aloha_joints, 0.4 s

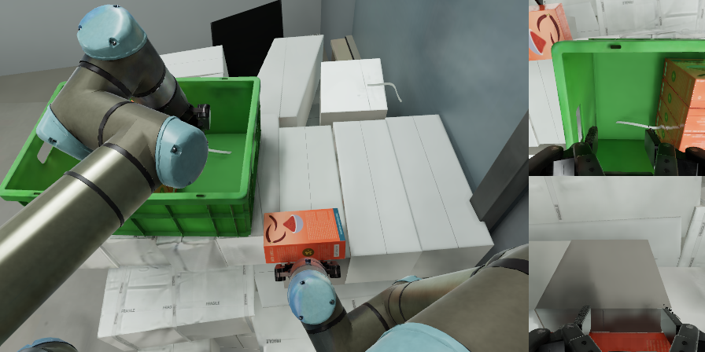R joints 123 -70 143 -192 -105 24, 361 3 28, 54 5 -84, -10 100 0, 74. L joints 64 -101 106 -114 -83 -25, 513 244 337, 33 -1 -94, 0 100 -1, 52. Camera 5 -5 874, 59 12 -80, 8 -99 -10
[1.109, -1.757, 1.844, -1.984, -1.442, -0.430, 0.60, 2.149, -1.226, 2.490, -3.355, -1.835, 0.424, 0.85]

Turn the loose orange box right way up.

[1.251, -2.056, 1.951, -1.884, -1.461, -0.294, 0.60, 2.086, -1.388, 2.360, -2.937, -1.755, 0.401, 0.84]
